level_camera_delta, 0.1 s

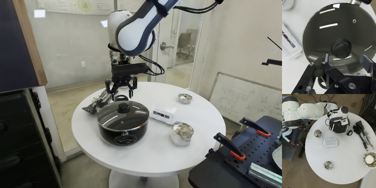R -76 314 576, 1 100 0, -91 1 -42, 73. Camera 502, 1 45 89, 100 -3 0

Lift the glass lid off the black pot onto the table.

R505519498500500500501
